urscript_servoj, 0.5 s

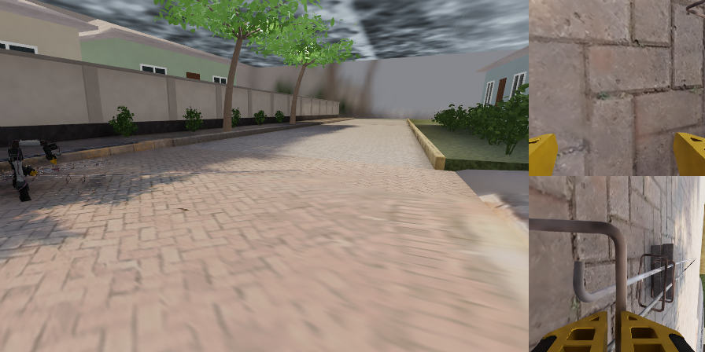R joints 90 111 85 -60 60 9, 144 61 156, 87 4 -50, 49 -23 84, 4. L joints 3 93 90 -74 27 20, 335 254 218, 23 -44 -87, -39 -86 34, 71. Camera -216 -3563 759, 69 69 -22, 71 -71 0
servoj([1.5661, 1.9312, 1.4857, -1.0439, 1.0513, 0.1606]) # right
rq_move(244) # right
servoj([0.0572, 1.6210, 1.5733, -1.2909, 0.4750, 0.3521]) # left
rq_move(61) # left

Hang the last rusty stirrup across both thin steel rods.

servoj([1.4069, 1.8043, 1.3249, -0.7787, 0.9269, -0.0496]) # right
rq_move(255) # right
rq_move(60) # left
